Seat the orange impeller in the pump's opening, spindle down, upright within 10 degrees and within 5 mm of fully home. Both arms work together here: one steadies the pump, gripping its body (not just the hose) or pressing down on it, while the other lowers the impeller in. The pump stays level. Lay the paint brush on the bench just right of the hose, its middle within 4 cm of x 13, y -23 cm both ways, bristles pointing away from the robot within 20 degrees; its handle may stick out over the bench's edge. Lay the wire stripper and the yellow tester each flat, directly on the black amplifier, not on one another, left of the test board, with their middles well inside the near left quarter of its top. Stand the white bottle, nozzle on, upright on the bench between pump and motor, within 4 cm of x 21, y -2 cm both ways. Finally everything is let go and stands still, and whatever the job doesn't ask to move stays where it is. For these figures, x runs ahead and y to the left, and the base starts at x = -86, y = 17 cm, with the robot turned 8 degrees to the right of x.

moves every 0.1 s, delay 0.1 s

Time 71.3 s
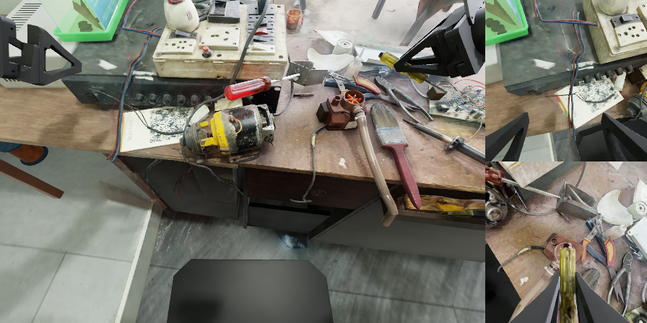C560 R566558332461580545570494571016e640508258 L427552327521574564595500469079e367501240

R453488490500500502500
R463490490500498501500
R465489492501499502500
R466485495501503502500
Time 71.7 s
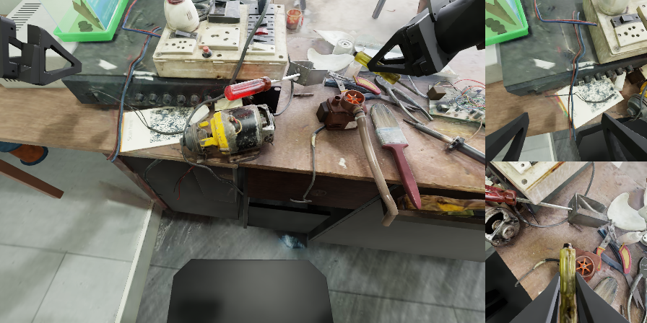C560 R553556331462581546575497566016e636509268 L427552327521574564595500469079e367501240

R456483492502500502500
R464485492502498501500
R472488492501499501500e485503521
R478488495e485503519
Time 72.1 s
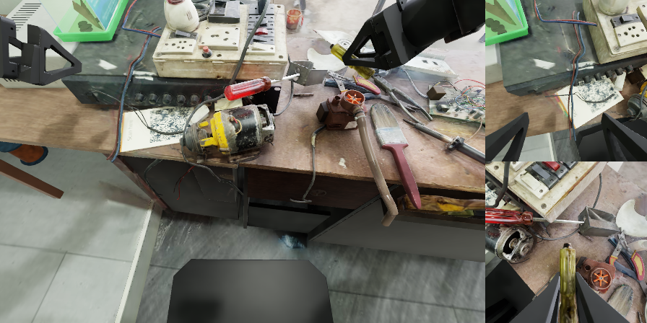C560 R542553331464580548579499561016e629509278 L427552327521574564595500469079e367501240

R475490494502499501500
R480496493
R483495494501498500500
R487495496502499500500
